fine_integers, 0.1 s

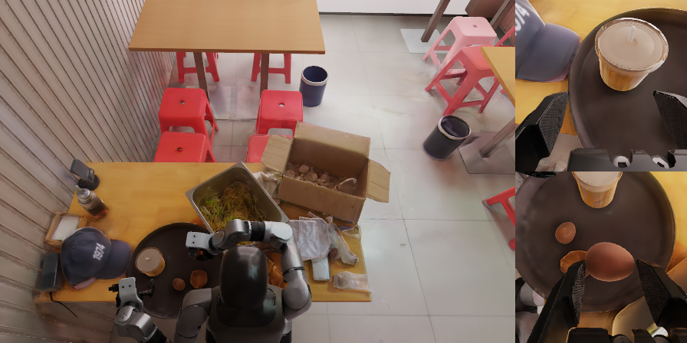R 187 171 157, 5 62 -78, 100 -3 4, 47. L 97 370 96, 78 13 -61, 17 -98 1, 81. Camera -151 -12 1193, 54 -1 -84, 0 -100 2
18739,17068,15695,-18694,-18344,-6851,4674,9727,37041,9578,-27494,-2448,-13490,8134

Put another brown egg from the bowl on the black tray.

19432,19127,14139,-19499,-17932,-7034,4282,9743,37035,9586,-27489,-2442,-13498,8220
